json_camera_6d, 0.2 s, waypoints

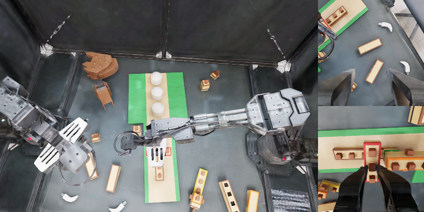R -2 165 788, 0 44 90, -2 -90 44, 13. L -218 151 614, 27 59 76, -60 73 -34, 47. Camera 867, 1 -44 -90
{"right": {"position": [-0.002, 0.165, 0.788], "rotation": [-1.000, 0.014, -0.008, -0.016, -0.896, 0.444], "gripper": 0.013}, "left": {"position": [-0.218, 0.151, 0.614], "rotation": [0.753, 0.363, -0.549, -0.598, 0.725, -0.341], "gripper": 0.047}}

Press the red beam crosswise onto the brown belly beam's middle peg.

{"right": {"position": [-0.001, 0.166, 0.782], "rotation": [-1.000, 0.018, -0.022, -0.026, -0.896, 0.444], "gripper": 0.000}, "left": {"position": [-0.223, 0.153, 0.615], "rotation": [0.779, 0.331, -0.532, -0.562, 0.745, -0.360], "gripper": 0.048}}
